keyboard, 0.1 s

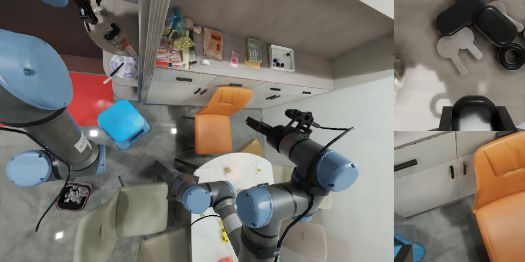R 432 460 74, 14 88 46, 96 1 -29, 88. L -199 777 558, 17 99 2, 14 0 -99, 33. Camera 878, 37 93 7, 93 -37 0

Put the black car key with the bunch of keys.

L> x33
